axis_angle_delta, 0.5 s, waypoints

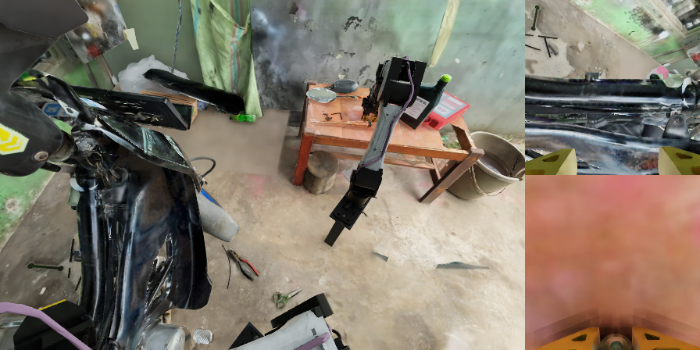R 153 -715 402, 2 -2 -100, -92 -40 -1, 15. L 188 388 784, 89 5 -45, 41 -53 74, 39. Camera -28 231 1151, 38 -45 -81, -76 -64 0

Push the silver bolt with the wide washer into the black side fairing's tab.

right position: 0.3 0.0 0.1; rotation: -0.83 -0.56 -0.01 0.7; gripper: 1.2
left position: 0.0 0.0 0.0; rotation: 0.73 0.67 0.14 0.1; gripper: 4.0
